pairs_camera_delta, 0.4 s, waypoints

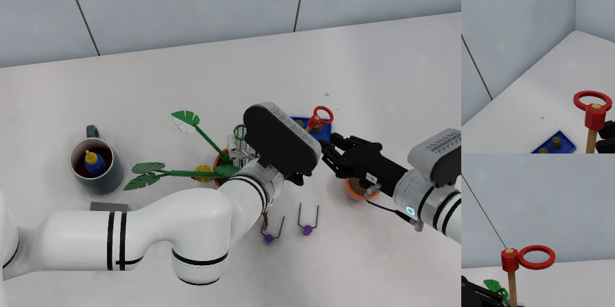R 152 -15 891, -62 -44 65, 78 -33 53, 23. L 93 -9 870, 38 -30 88, 75 65 -10, 5. Camera 1030, 0 -35 -94

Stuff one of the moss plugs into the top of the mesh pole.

R: position x=-21 y=+30 z=+56 rotation rx=+7.4 ry=-3.6 rz=+8.6 grip=+1 | L: position x=-58 y=+22 z=-16 rotation rx=-6.5 ry=+7.7 rz=+2.5 grip=-5
